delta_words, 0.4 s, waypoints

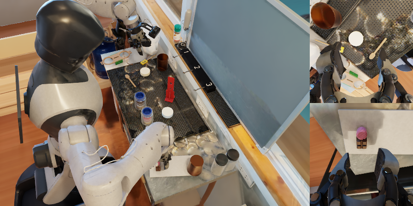R 18 1027 461, 0 100 0, 100 0 6, 47. L -59 869 1058, 34 93 -15, -40 0 -92, 60. Camera 1082, 0 78 62, 100 0 0

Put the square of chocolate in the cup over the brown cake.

R left 2 down 35 tipaway 0 close 1 L right 0 open 1
